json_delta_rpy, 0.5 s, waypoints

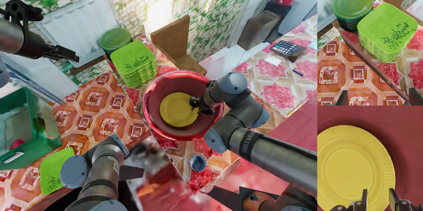R 398 -68 300, 9 25 -96, -33 -90 -27, 34. L 375 453 634, 49 1 -87, 0 -100 -1, 87. Camera 72 3 962, 43 18 -88, 20 -97 -10

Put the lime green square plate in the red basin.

{"right": {"position": {"x": -0.5, "y": 0.0, "z": 116.0}, "rotation": {"roll": 0.5, "pitch": -0.1, "yaw": 0.0}, "grip": 1.00}}
